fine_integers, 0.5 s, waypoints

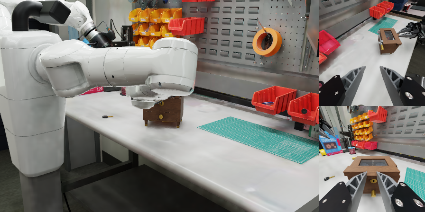R 466 -50 140, 78 56 -27, 58 -81 0, 24. L 492 240 222, 35 -57 -74, -86 -51 0, 36. Camera -434 -978 471, 67 69 -28, 72 -70 0
46569,-5034,13952,-21393,-6855,-16226,2376,49201,23992,22207,23005,-13072,8848,3623

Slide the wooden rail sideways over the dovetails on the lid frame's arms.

46993,-5597,13928,-21430,-6837,-16227,0,49196,24003,22194,23000,-13082,8857,3593
